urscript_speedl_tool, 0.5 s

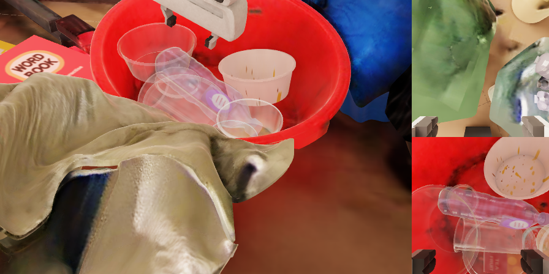R -25 545 886, -12 99 12, 81 16 -56, 78. L -397 317 -293, -2 100 4, 51 -3 86, 77. Camera 781, 0 68 74, 100 -1 0

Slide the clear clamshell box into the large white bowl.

speedl(in_tool([0.000, 0.000, 0.005, 0.00, 0.00, 0.00]), a=5) # right
rq_move(0) # right
speedl(in_tool([0.000, 0.000, 0.000, 0.00, 0.00, 0.00]), a=5) # left
rq_move(0) # left
